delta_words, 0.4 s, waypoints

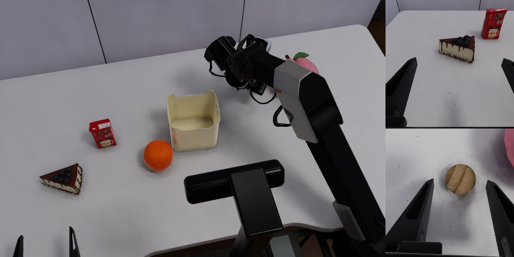R 166 845 684, 33 76 56, 85 2 -53, 51. L -288 769 227, -20 5 98, 98 0 20, 94. Camera 877, 0 85 53, 100 0 0

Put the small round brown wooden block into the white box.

R right 6 down 12 away 8 tipnear 1 close 1
